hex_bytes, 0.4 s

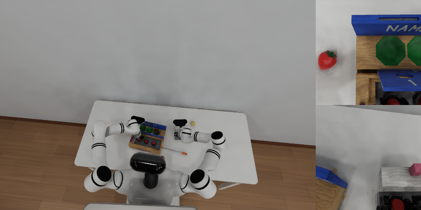R 183 1325 521, -2 93 38, 100 0 5, 32. L -135 1316 473, 3 99 10, 97 0 -25, 32. Camera 1396, 1 86 51, 100 -1 0

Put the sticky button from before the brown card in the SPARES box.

7E47FC83A800800800A7E7F880184B800800800A7A
